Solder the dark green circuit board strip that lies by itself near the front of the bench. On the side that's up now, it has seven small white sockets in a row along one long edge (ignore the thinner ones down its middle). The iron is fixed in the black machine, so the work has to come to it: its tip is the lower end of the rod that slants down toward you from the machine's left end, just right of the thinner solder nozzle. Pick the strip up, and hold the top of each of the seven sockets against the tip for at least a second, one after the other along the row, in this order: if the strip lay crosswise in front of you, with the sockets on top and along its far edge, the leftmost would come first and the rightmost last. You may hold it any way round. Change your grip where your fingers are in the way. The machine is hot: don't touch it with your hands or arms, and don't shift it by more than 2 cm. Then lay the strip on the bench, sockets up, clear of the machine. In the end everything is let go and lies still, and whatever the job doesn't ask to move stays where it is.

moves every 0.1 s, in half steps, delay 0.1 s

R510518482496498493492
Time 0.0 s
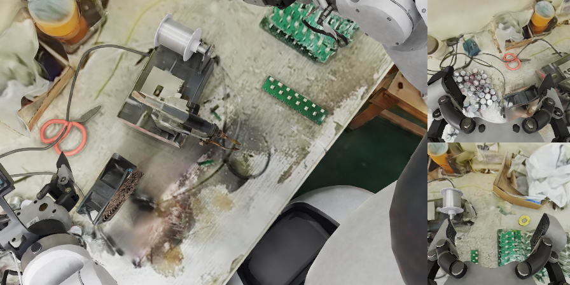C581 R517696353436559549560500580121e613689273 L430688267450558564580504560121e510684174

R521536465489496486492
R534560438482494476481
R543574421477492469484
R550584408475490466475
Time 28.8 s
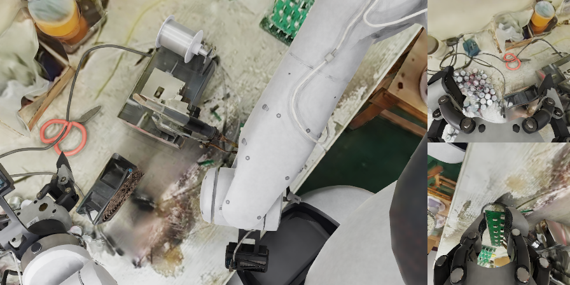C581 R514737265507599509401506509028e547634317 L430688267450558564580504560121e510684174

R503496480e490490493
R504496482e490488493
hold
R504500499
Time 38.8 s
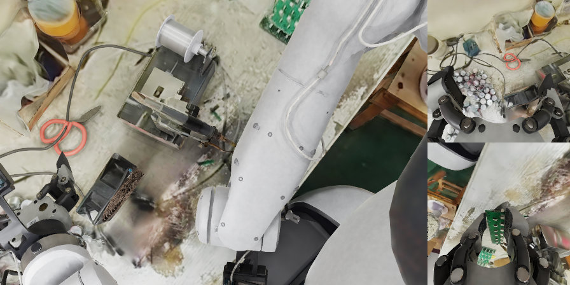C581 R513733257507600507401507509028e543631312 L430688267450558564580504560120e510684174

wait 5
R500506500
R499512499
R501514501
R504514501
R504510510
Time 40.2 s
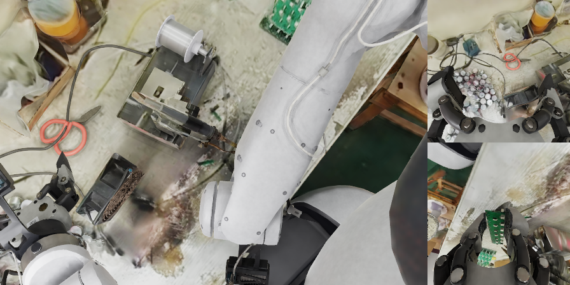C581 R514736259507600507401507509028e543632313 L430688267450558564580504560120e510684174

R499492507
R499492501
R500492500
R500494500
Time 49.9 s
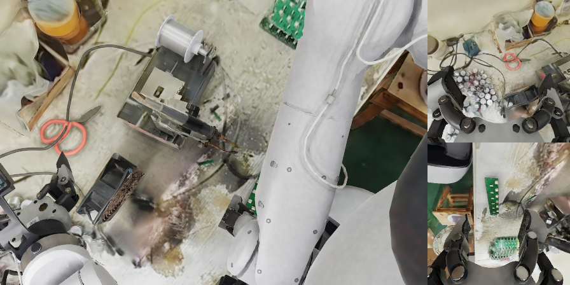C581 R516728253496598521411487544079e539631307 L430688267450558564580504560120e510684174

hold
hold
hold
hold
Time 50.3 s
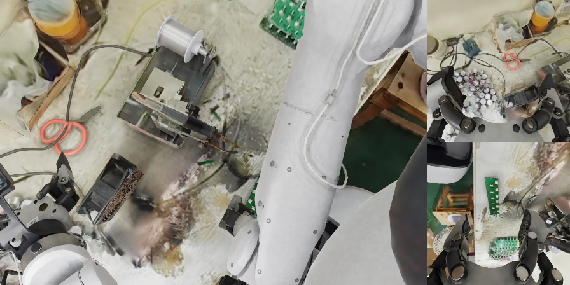C581 R516728253496598521411487544079e539631307 L430688267450558564580504560120e510684174

hold
hold
hold
hold
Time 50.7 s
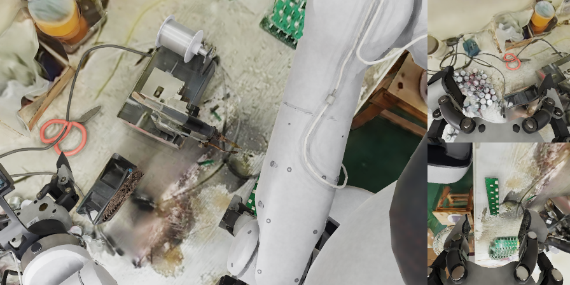C581 R516728253496598521411487544079e539631307 L430688267450558564580504560120e510684174

done
